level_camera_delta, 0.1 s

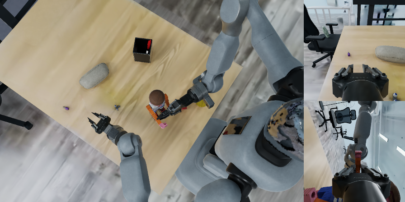R 16 1138 181, -83 0 -56, -9 -99 13, 16. L -320 1271 218, -71 49 51, 57 -1 82, 29. Camera 1356, -1 97 22, 100 1 0

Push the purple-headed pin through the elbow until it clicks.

R500500500500500500484 L471510504499491499501
